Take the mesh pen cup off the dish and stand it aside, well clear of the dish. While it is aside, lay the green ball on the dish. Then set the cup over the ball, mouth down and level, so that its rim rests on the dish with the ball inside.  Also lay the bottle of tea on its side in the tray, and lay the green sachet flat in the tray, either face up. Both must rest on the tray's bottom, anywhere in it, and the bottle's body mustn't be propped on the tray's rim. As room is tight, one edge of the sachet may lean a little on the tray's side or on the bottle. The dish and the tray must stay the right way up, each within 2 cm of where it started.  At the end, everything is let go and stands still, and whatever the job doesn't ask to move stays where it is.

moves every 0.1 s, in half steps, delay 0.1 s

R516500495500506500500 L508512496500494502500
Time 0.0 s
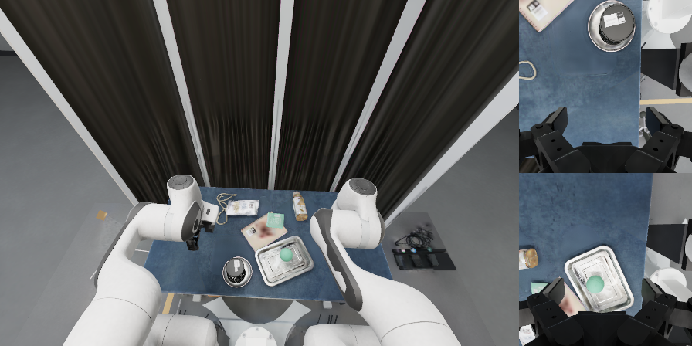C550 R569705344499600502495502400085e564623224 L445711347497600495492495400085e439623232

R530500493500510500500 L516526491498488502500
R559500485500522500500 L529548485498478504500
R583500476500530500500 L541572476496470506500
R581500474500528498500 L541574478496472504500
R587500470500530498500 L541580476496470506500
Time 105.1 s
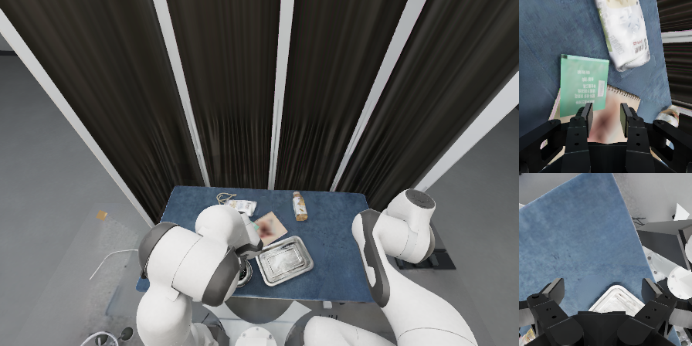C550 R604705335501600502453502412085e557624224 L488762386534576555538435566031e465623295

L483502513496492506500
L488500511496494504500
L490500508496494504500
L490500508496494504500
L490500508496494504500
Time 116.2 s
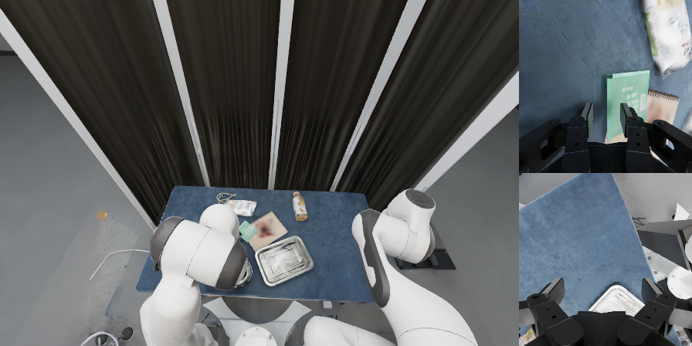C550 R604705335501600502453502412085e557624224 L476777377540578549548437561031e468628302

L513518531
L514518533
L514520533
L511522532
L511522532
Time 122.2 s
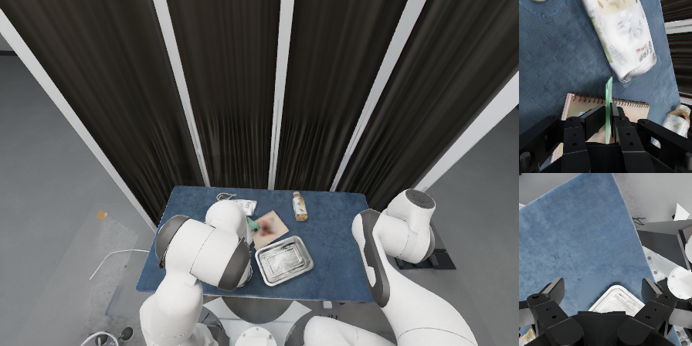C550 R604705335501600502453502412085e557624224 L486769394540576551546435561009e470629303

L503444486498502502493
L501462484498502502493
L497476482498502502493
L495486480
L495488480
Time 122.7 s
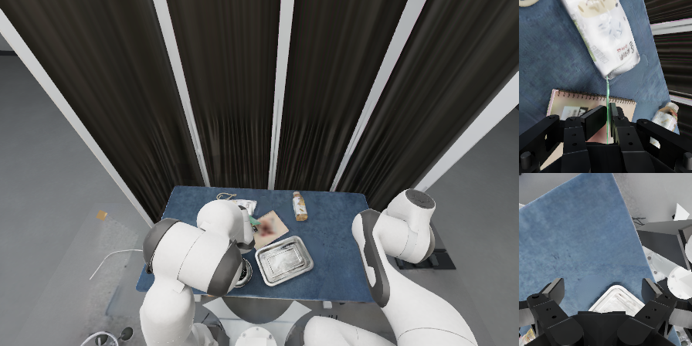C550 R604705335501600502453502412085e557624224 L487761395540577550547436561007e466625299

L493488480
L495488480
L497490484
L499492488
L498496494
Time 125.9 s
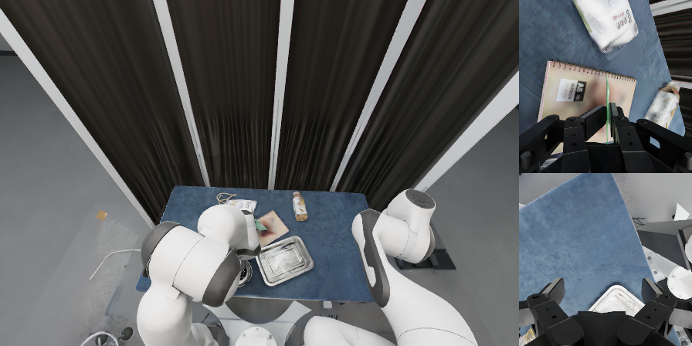C550 R604705335501600502453502412085e557624224 L497760387544576548551435557007e466624295

L575490424506520492493
L551488440506516494493
L551486440504516494493
L553484437506516494493
L565482431506518492493
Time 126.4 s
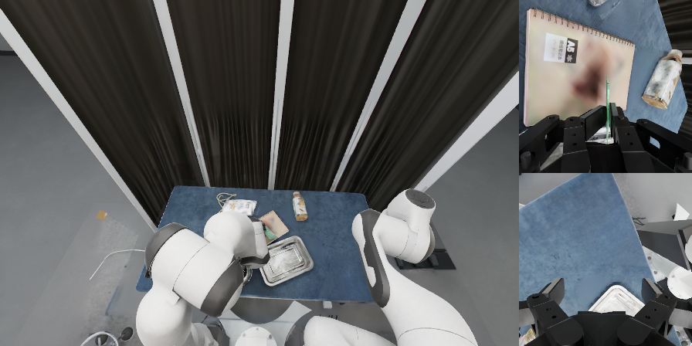C550 R604705335501600502453502412085e557624224 L510761378550574544555433550007e468623293

L551484442506514494493
L553484437506514494493
L555484437506516494493
L565484429506518492493
L547486442504514494493
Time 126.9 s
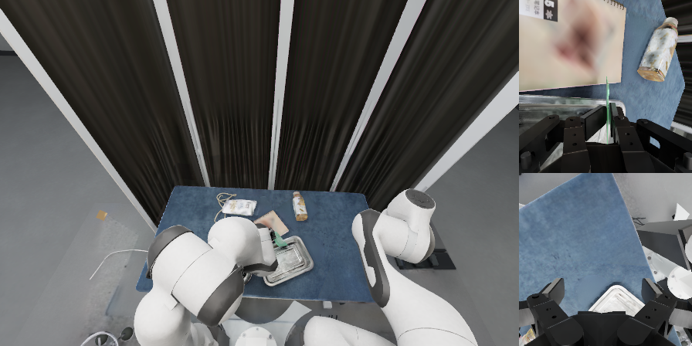C550 R604705335501600502453502412085e557624224 L521761369556572542557430544007e469623290

L551486440504514494493
L553486437506516494493
L561486433506518492493
L547486444506514494493
L542490448506514494493
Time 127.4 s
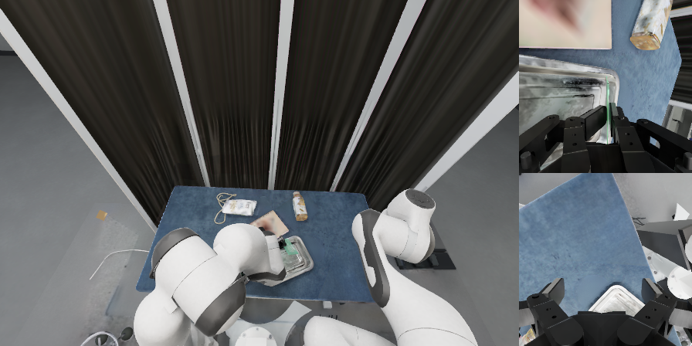C550 R604705335501600502453502412085e557624224 L533761360562569537558427537007e471623288

L534492454506512496493
L530494459506512496493
L526496461504510496493
L521498467504510498493
L513504473502506498493
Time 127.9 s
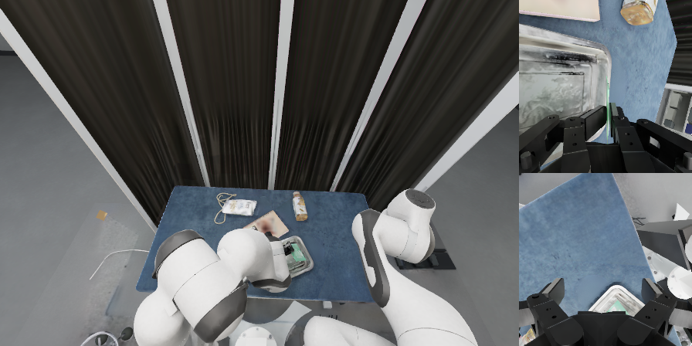C550 R604705335501600502453502412085e557624224 L541760354567566534558425531007e472623286

L505512480
L501518484
L499522484
L501522484
L501520484
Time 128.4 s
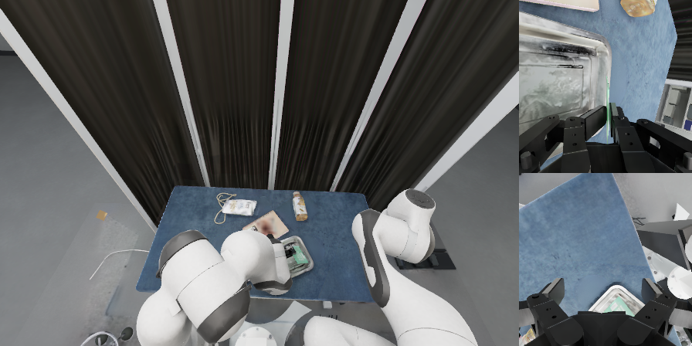C550 R604705335501600502453502412085e557624224 L543762352568566533558424530007e473624286

L501512486
L500506490
L500502492
L500500492
L500500492
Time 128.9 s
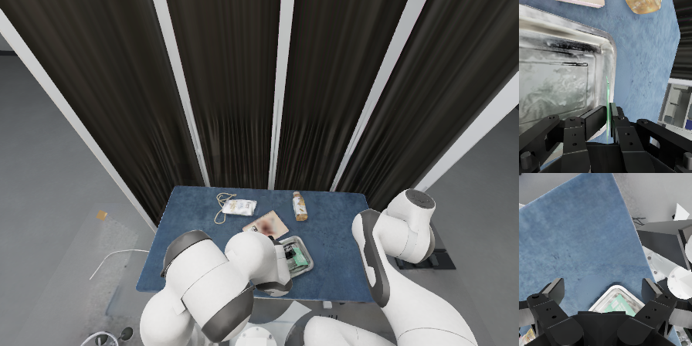C550 R604705335501600502453502412085e557624224 L543764351568566533558425530007e475625286

L500500494
L498500494
L496498496
L494498498
L496498500
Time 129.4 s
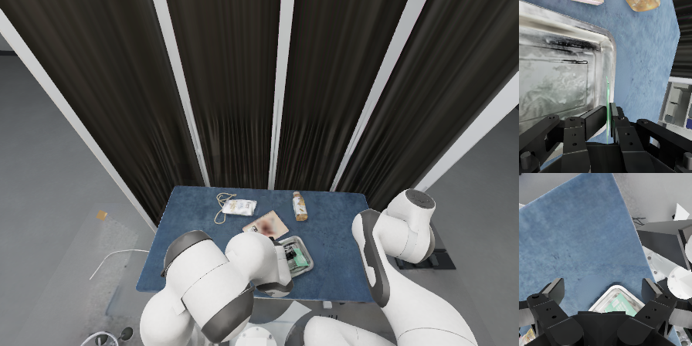C550 R603705335501600502453502412085e557624224 L543764350568566533559425529007e475625286

L496496502
L498496502
L498496502
L500496500
L500496498
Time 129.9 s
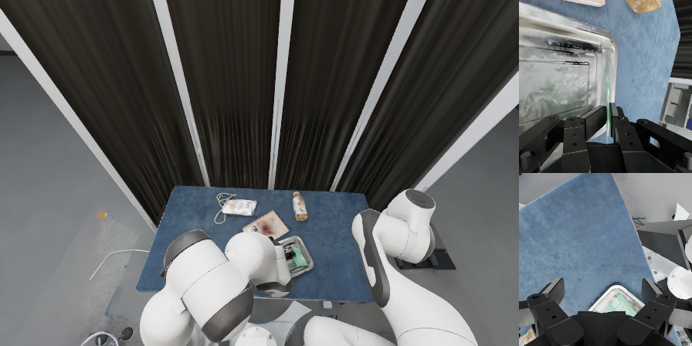C550 R603705335501600502453502412085e557624224 L543765350568566533559425530007e475625286

L500496498
L500496498
L500496498
hold
hold
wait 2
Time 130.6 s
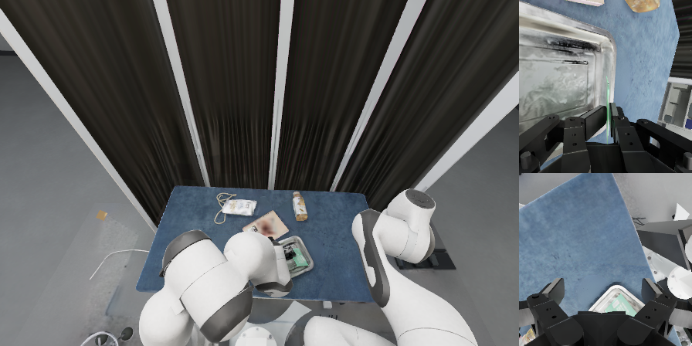C550 R603705335501600502453502412085e557624224 L543764350568565533558424530007e475624286

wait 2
R494504508500494500500 L502510504
R491510518500488500500 L502520506
R482524539500474500500 L502530506
R475536557500462500500 L502540506
R469548573500452500500 L500544506
R466556582498448500500 L500546504
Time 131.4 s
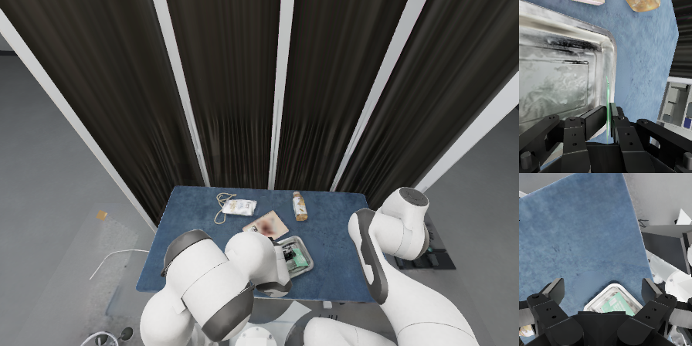C550 R601707338501600502464502407085e559622226 L543765350569565533558424529007e476625287

R466558586498446500500 L500538504
R468556588498446502500 L502530506
R470554589498446502500 L502522506
R472554589498446502500 L504518508
R472554591500444500500 L504516508
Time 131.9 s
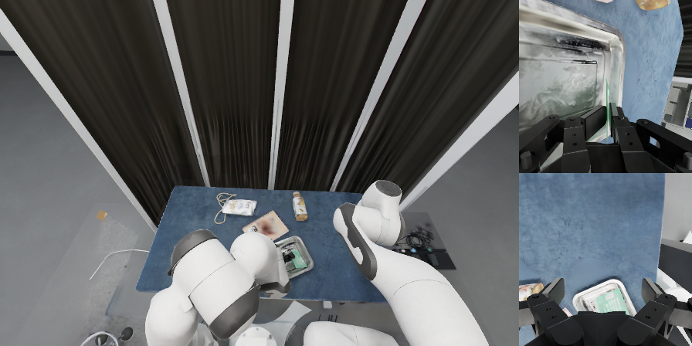C550 R593716351500600502496502400085e566617239 L542769350568565533558424529007e478626288

R470556591500444500500 L504516508
R470556591500444500500 L504514508500500502514
R468556590498444500500 L504512508500500502511e522510493
R470556591498444500500 L506506508500500502511e520508491
R470558591498446500500 L504504506
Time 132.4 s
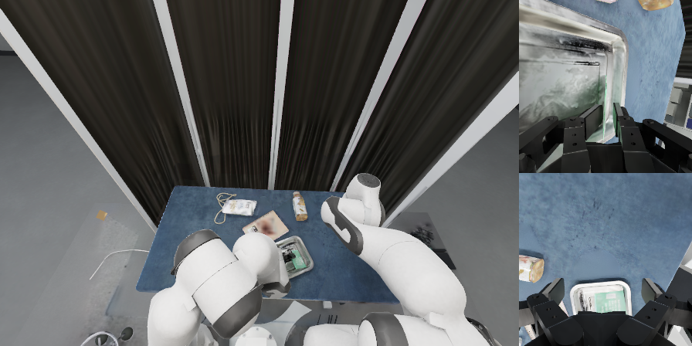C550 R586725365500600502530501405085e569615256 L542771350568565533558424529017e480627288

R470558593500446500500 L506500500
R470560593500444500500 L504498496
R470560593500444500500 L496510494
R468560594500444500500 L488522493
R468560594500444500500 L482534491
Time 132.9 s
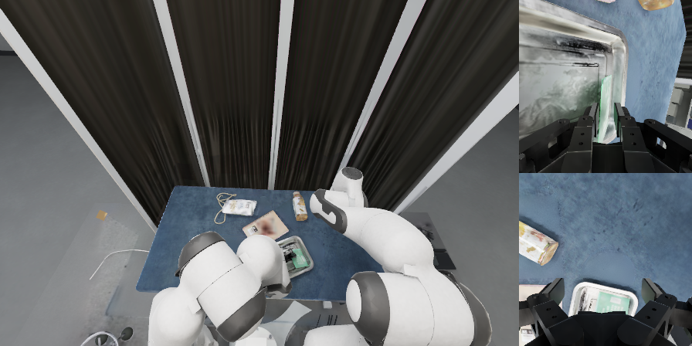C550 R580733379500600501560501420085e568616273 L543771351568566533559425529018e482629287

R466560594500444500500 L479540489
R464562594500444500500 L481532489
R464562594500444500500 L486518491
R462562594500444500500 L473506485
R462562594500444500500 L461496478
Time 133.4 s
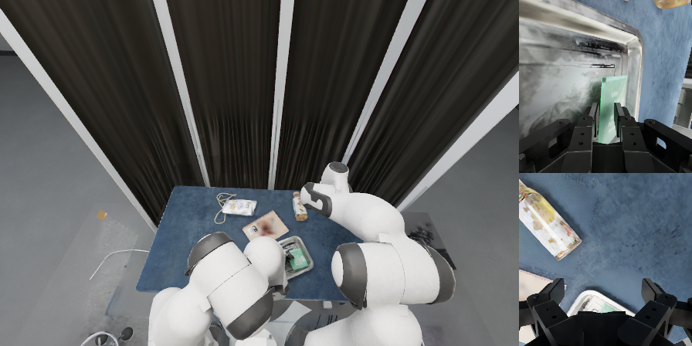C550 R574742393499600500583501445085e566620290 L541777350567566533560425529018e486631288

R462564596500444500500 L447482470
R462564596500444500500 L436466465
R464562592500448500500 L446432466
R470556581500454502500 L461406470504502496500
R475550571502460502500 L475394471504502496500
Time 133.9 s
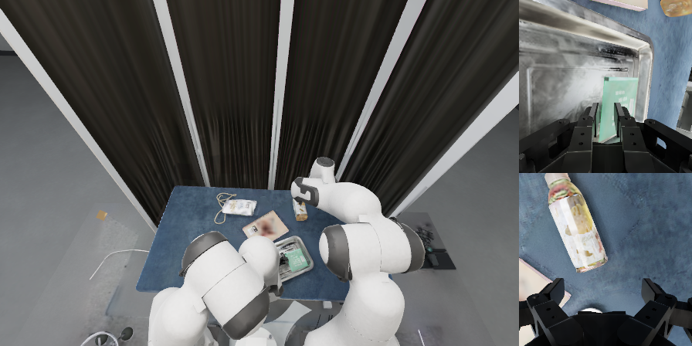C550 R567751406500600499597500475085e564627304 L534776348566567534560426531018e482629288

R486538553502472502500 L479410473
R488532549502474502500 L481426473
R488530545502474502500 L479442473
R488528543502474500500 L479454475
R488528539500478500500 L479462475500506502500
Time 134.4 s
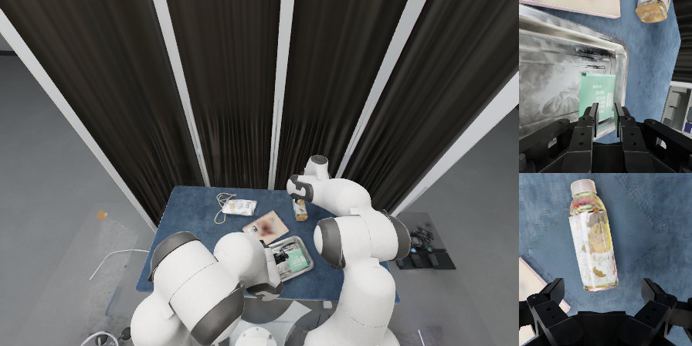C550 R563756414500600500600500492085e563633312 L533764347567565535557424531018e470622285

R490528535500480500500 L481466477500506502500
R495524526500484500500 L481472479500506502500
R497522524500486500500 L481478481
R497520522500486500500 L481482481
R497520522500486500500 L481486481
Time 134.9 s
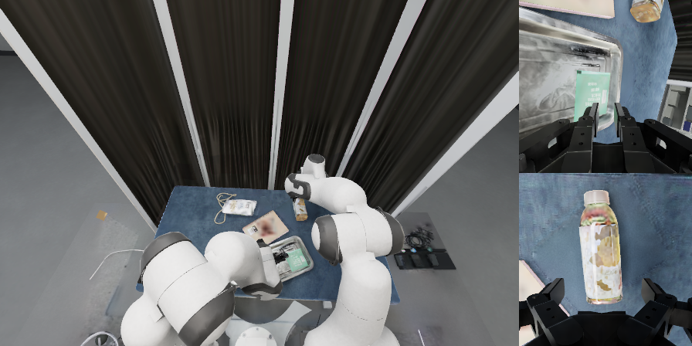C550 R561758418499600500600501500085e563636316 L533761347568565535557424531018e466620284

R495520522498486498500 L483488481
R497518518498488498500 L483488481
R499516514498490498500 L487488485
R502514508498492498500 L491488488
R504512504498494498500 L496492494
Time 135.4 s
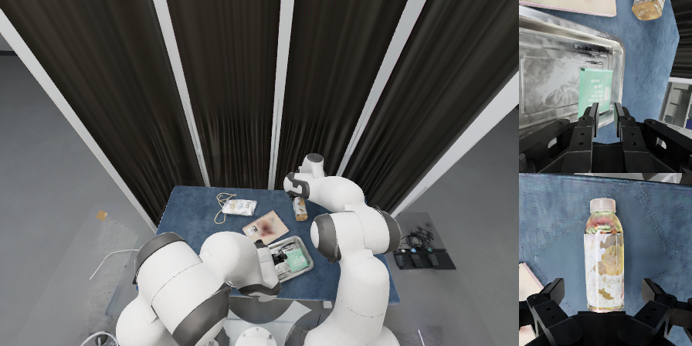C550 R560759421499600501600501505085e563637317 L531760345567566534559425530018e463619283

R504510504498494498500 L498496500
R504510504498494498500
R504510504498494498500 L500504504
R504508502 L500504504
R502504500 L500504504
